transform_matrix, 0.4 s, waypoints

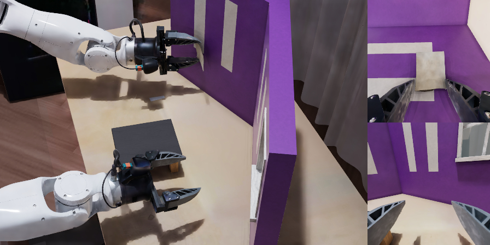R 474 -167 89, 99 6 -10, 5 -100 -7, 86. L 629 195 135, 93 -37 2, 2 -2 -100, 54. Camera 196 -908 1033, 24 67 -70, 94 -34 1
right matrix: 0.108 0.048 0.993 0.474 -0.068 -0.996 0.056 -0.167 0.992 -0.073 -0.104 0.089; gripper: 0.086
left matrix: -0.367 0.018 0.930 0.629 -0.930 -0.021 -0.367 0.195 0.013 -1.000 0.024 0.135; gripper: 0.054

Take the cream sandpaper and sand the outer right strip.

left matrix: -0.356 0.004 0.935 0.630 -0.935 -0.011 -0.355 0.202 0.009 -1.000 0.008 0.275; gripper: 0.048
